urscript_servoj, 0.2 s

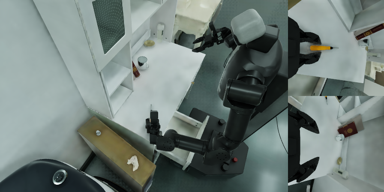R joints 19 -6 -28 -152 17 70 60, 375 -331 216, 78 23 -59, 27 -96 -3, 92. L joints 10 25 14 -93 -11 8 -71, 390 284 21, 38 -66 -64, -87 -49 0, 30. Camera 160 805 1118, 28 -50 -82, -87 -49 0
servoj([0.3292, -0.1100, -0.4889, -2.6596, 0.3018, 1.2262, 1.0496]) # right
rq_move(0) # right
servoj([0.1810, 0.4411, 0.2437, -1.6191, -0.1916, 0.1354, -1.2451]) # left
rq_move(171) # left

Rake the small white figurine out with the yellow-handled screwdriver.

servoj([0.1675, 0.4315, 0.2794, -1.4731, -0.1153, -0.0240, -1.2553]) # left
rq_move(255) # left
